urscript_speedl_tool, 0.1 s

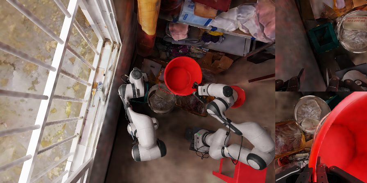R 440 1340 162, -27 94 18, -73 -33 59, 5. L -34 1388 190, -6 100 -5, 86 2 -51, 48. Camera 2176, -1 100 10, 100 1 0

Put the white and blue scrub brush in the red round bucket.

speedl(in_tool([0.000, 0.000, 0.000, 0.00, 0.00, 0.00]), a=5) # right
rq_move(255) # right
speedl(in_tool([-0.045, 0.013, -0.238, 0.07, 0.01, -0.19]), a=5) # left
rq_move(118) # left
